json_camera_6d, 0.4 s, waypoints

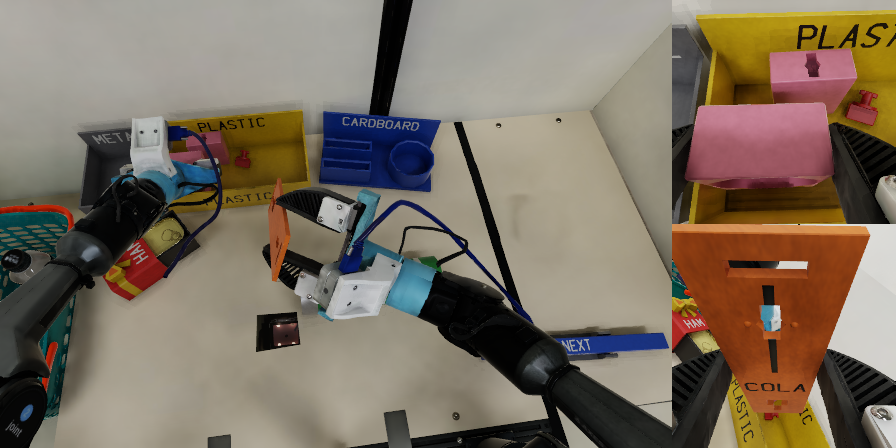R -68 4 493, -89 -38 24, 30 -90 -32, 56. L -280 -103 722, -9 -34 94, 99 -7 7, 77. Camera 706, 2 -42 -91
{"right": {"position": [-0.068, 0.004, 0.493], "rotation": [-0.335, 0.218, -0.917, 0.302, -0.897, -0.324], "gripper": 0.056}, "left": {"position": [-0.280, -0.103, 0.722], "rotation": [-0.040, -0.937, -0.347, 0.995, -0.070, 0.073], "gripper": 0.077}}

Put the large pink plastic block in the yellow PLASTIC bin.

{"right": {"position": [-0.069, 0.004, 0.493], "rotation": [-0.335, 0.218, -0.916, 0.301, -0.897, -0.324], "gripper": 0.016}, "left": {"position": [-0.280, -0.103, 0.721], "rotation": [-0.040, -0.937, -0.346, 0.995, -0.070, 0.073], "gripper": 0.092}}
